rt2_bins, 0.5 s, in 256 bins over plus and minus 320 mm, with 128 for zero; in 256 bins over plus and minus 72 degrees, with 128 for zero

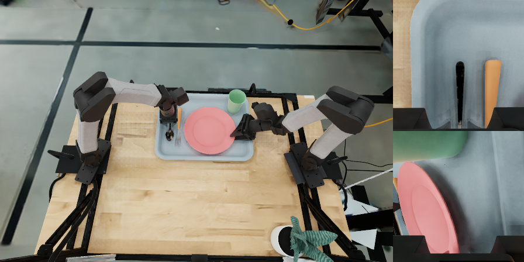R 132 -157 25, 18 68 -71, -19 -69 -70, 28. L 189 149 21, 26 1 -97, 3 -100 0, 24. Camera -265 35 927, 43 -2 -90, 1 -100 2

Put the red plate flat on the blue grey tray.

0 127 126 130 127 128 128 164 126 130 143 128 128 128 179
